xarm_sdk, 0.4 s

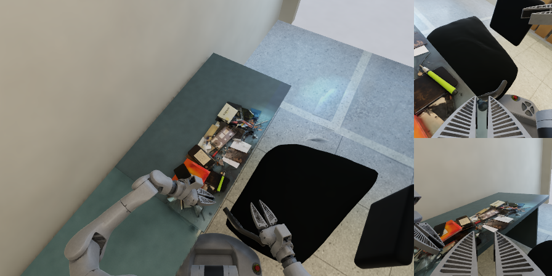R 368 -186 176, 90 36 -26, 32 -93 -16, 31. L 415 8 83, -1 -69 -72, -94 -24 24, 18. Camera 73 11 1279, 50 2 -87, 1 -100 -1
right.set_servo_cartesian([368.2, -185.7, 175.7, -148.0, -72.4, -11.7])
right.set_gripper_position(222)
left.set_servo_cartesian([415.2, 7.7, 82.9, 161.6, -40.3, -63.6])
left.set_gripper_position(128)

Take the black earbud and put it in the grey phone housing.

right.set_servo_cartesian([387.6, -130.3, 146.3, -165.1, -78.0, 20.1])
right.set_gripper_position(230)
left.set_servo_cartesian([438.2, -3.9, 95.9, 146.6, -38.5, -41.7])
left.set_gripper_position(90)
